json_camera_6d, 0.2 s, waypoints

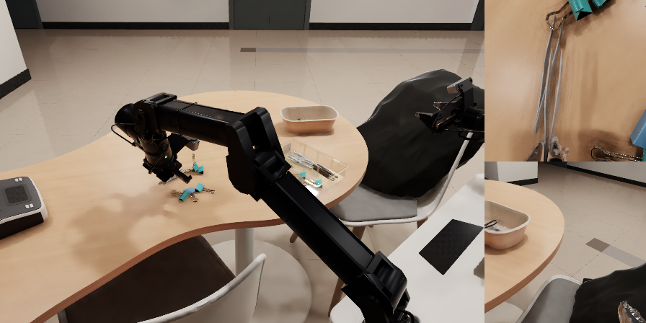R 525 -143 1037, -59 -32 75, 80 -37 47, 88. L -191 39 925, -2 52 85, 79 53 -31, 5. Camera 565, 0 -85 -53
{"right": {"position": [0.525, -0.143, 1.037], "rotation": [-0.126, -0.874, -0.469, 0.801, -0.369, 0.472], "gripper": 0.088}, "left": {"position": [-0.191, 0.039, 0.925], "rotation": [0.618, -0.667, 0.417, 0.786, 0.534, -0.311], "gripper": 0.005}}

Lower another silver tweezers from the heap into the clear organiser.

{"right": {"position": [0.525, -0.143, 1.037], "rotation": [-0.125, -0.874, -0.469, 0.801, -0.368, 0.472], "gripper": 0.088}, "left": {"position": [-0.189, 0.015, 0.911], "rotation": [0.633, -0.664, 0.399, 0.774, 0.564, -0.288], "gripper": 0.000}}
